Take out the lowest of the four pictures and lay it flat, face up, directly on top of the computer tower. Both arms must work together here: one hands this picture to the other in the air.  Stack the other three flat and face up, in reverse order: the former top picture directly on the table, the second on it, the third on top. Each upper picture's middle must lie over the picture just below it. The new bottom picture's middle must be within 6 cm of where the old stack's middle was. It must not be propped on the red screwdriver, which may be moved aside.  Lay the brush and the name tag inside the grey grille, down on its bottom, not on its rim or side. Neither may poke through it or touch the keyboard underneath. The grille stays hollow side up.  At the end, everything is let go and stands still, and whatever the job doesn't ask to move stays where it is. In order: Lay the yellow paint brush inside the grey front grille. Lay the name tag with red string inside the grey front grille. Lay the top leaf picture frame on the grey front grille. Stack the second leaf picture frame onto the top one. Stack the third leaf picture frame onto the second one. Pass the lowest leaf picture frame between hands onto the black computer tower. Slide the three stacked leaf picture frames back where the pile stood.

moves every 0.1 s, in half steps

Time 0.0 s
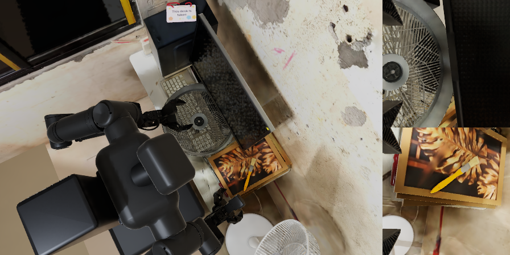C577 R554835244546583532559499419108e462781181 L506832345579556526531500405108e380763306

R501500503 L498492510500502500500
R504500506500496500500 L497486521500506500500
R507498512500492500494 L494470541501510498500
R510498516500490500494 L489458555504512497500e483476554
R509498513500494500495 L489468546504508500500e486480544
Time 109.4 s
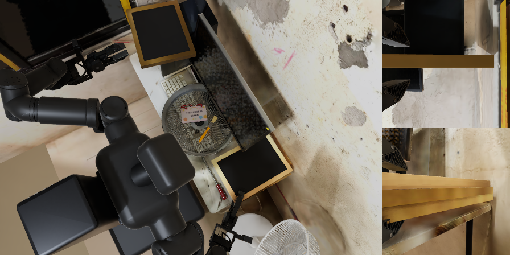C577 R564852254541514590494599488070e497774161 L435777402589500546500400500055e367713321

R515488511488502506517
R515486511486502507523
R514488509484502506516
R509496504476502509511
R507502499470500512505
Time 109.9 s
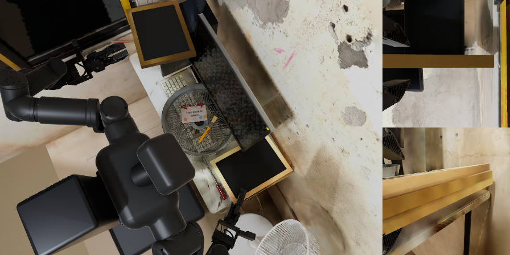C577 R565853256540535585485594469096e496770157 L435777402589500546500400500055e367713321

R502500490472500513500
R500500482474500512500
R492502474480500508500
R492500470487502505500e490480484
R490504464495502502500e485482486
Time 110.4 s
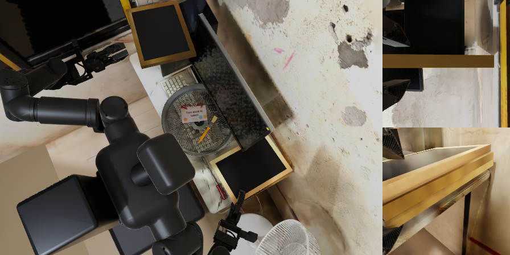C577 R562855251536553577477585452097e497763152 L435777402589500546500400500055e367713321

R490500464
R485496453
R480488444
R479458446
R479434446
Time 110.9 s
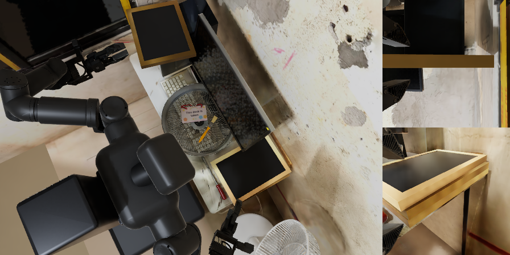C577 R557849240536552577477585453097e494754147 L435777402589500546500400500055e367713321

R486430460
R488444470e472444480
R495470482e477474492
R501490489
R504498495
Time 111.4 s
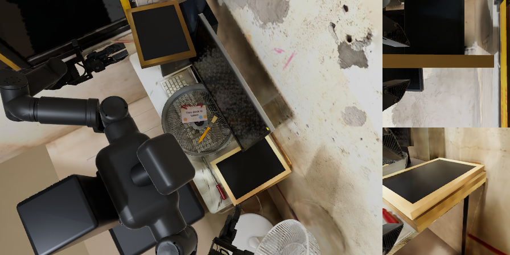C577 R555840235536553577477585452097e490744142 L435777402589500546500400500055e367713321

R504498497
R504498497
R504500497
R505500498
R505500498
R505500498
R504500497
R504500497
R504500497
R504500497
R504500497
R504500497
R504500497
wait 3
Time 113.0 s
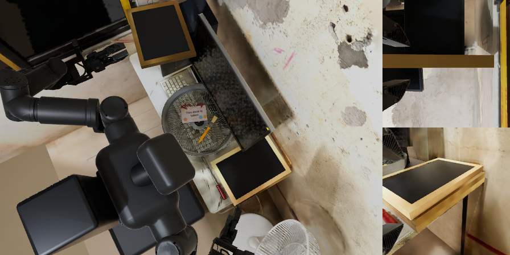C577 R556840235536553577477585452097e490744142 L435777402589500546500400500055e367713321

hold
hold
hold
hold
hold
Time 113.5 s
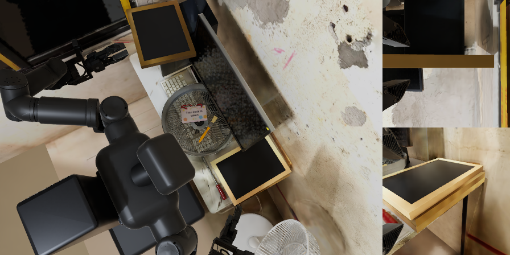C577 R556840235536553577477585452097e490744142 L435777402589500546500400500055e367713321

hold
hold
hold
hold
hold
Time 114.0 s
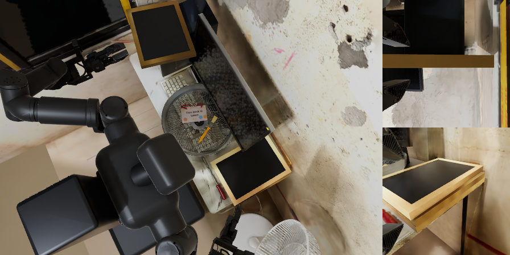C577 R556840235536553577477585452097e490744142 L435777402589500546500400500055e367713321

done
